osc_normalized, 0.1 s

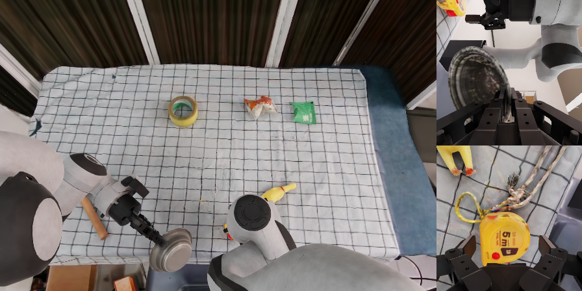R 319 -79 35, 1 0 -100, -93 -36 -1, 85. L 271 131 142, -58 -81 0, 0 0 100, 7. Camera 222 -25 866, 41 3 -91, 5 -100 -1

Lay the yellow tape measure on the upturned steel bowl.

[0.000, 0.000, 0.000, 0.000, 0.000, 0.000, -1.00, 0.000, 0.000, 0.000, 0.000, 0.000, 0.000, 1.00]
